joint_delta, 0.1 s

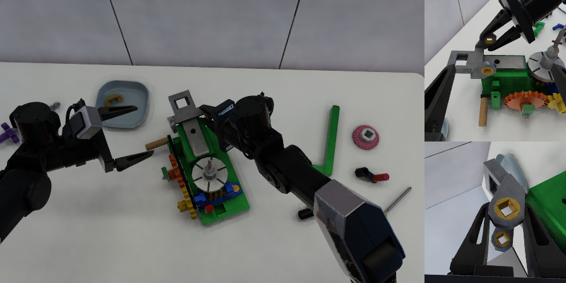R joints 37 120 -91 -4 9 98, 443 30 132, 59 64 -49, -48 -20 -85, 31. L joints -9 95 -63 -9 -53 23, 364 155 213, 41 -88 -23, -91 -42 -1, 97. Camera 71 4 894, 38 1 -93, 3 -100 0

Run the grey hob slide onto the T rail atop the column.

R503495506497495501469 L500500500500500500501
